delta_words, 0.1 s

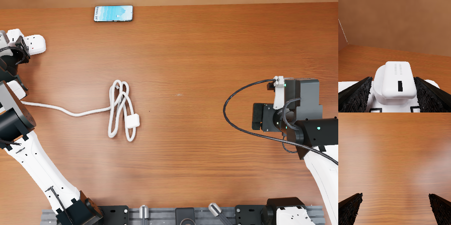R 264 709 249, 3 87 49, 100 -2 -3, 88. L -559 813 559, -19 21 96, 98 -1 20, 55. Camera 873, -2 94 33, 100 2 0

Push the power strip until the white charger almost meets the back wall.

R right 0 tipaway 0 open 1 L right 3 down 5 away 32 tipaway 1 cw 5 close 41
